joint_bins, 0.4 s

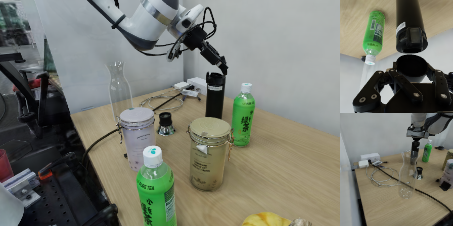R joints 58 38 -59 -115 -27 160 88, 702 -42 237, 44 -58 -69, 80 60 1, 64. Camera 126 -414 394, 58 68 -44, 74 -67 -5

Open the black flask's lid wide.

127 127 129 129 128 127 128 70
